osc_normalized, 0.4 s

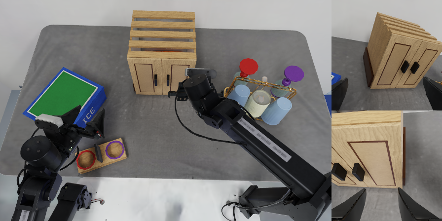R 366 -79 235, 76 15 -64, 8 -99 -13, 38. L 246 228 282, 92 -34 -21, -26 -91 33, 90. Camera 1 1 855, 40 0 -92, 2 -100 1

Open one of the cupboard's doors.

[0.144, 0.226, -0.134, -0.099, 0.121, -0.047, 0.38, 0.000, 0.000, 0.000, 0.000, 0.000, 0.000, -1.00]
